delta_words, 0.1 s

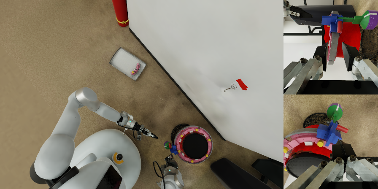R 202 961 -349, 22 96 16, -65 3 76, 0. L 110 1033 -253, 89 4 -46, -5 100 0, 29. Camera 1267, 0 100 6, 100 0 0

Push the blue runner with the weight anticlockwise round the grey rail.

R right 12 up 3 away 11 tipnear 1 cw 1 tipleft 1 L right 0 open 1
